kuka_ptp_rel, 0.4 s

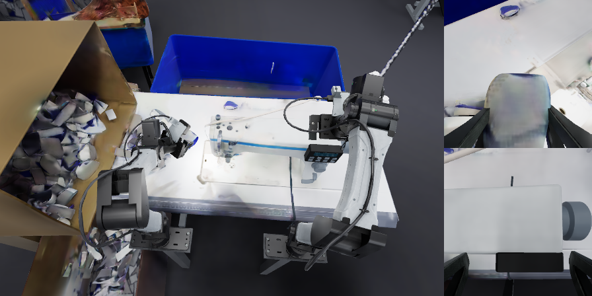R joints -12 76 98 -84 -6 -12, 274 -273 312, 48 0 -88, 1 -100 1, 98. L joints 8 80 36 -2 34 30, 350 184 101, 65 -47 -60, -59 -81 0, 51. Camera -170 8 905, 52 4 -85, 7 -100 0

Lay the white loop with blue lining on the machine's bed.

L: PTP_REL {A1 4.40, A2 -2.85, A3 -1.63, A4 -13.96, A5 9.04, A6 18.18}
L: GRIP(48.0)
